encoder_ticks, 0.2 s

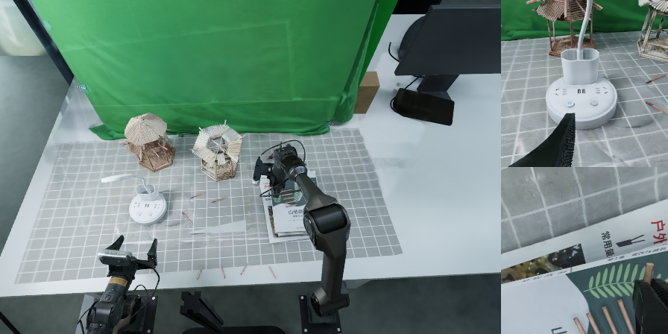R joints 18 118 -91 0 66 -63, 395 -172 86, 6 3 -100, 98 -19 6, 3. L joints -6 -1 0 -4 19 4, 176 277 140, 95 -10 -28, -11 -99 -1, 100. Camera -111 -49 1025, 54 -3 -84, -2 -100 2
2258,3385,1016,2053,2800,1330,3,1980,2041,2053,1998,2266,2099,100

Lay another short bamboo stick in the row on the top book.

2200,3425,972,2034,2806,1054,0,1980,2041,2053,1998,2266,2099,100
